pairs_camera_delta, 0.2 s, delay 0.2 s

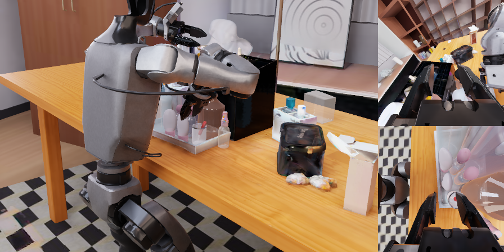R -1 -30 1319, -35 69 64, 74 -21 64, 37. L 32 -255 1348, 92 31 -25, -40 67 -62, 45. Camera 530, 1 -94 -35

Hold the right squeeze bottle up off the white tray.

R: position x=+0 y=-5 z=+11 rotation rx=+0.8 ry=-0.7 rz=-1.0 grip=-1 | L: position x=+4 y=-7 z=-6 rotation rx=+1.3 ry=+0.9 rz=-1.4 grip=-1
